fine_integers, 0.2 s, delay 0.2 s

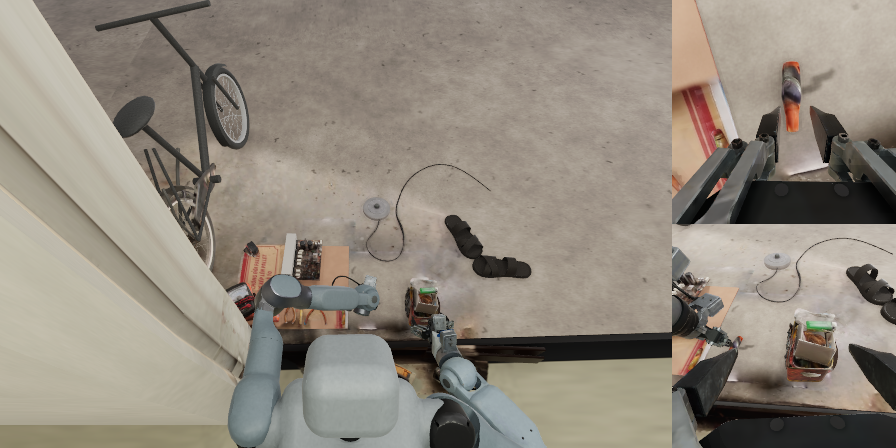R 383 -282 283, 82 9 -57, 12 -99 1, 101. L 517 -90 59, 31 -8 -95, -29 -96 -1, 28. Camera -102 11 1548, 57 2 -82, 0 -100 -2
38343,-28166,28326,-27400,-1688,-14391,10140,51730,-8957,5867,30301,-4445,5087,2768

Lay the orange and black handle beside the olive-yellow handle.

38339,-28180,28309,-27396,-1694,-14387,10140,53225,-9081,2746,30371,-4046,4179,4391
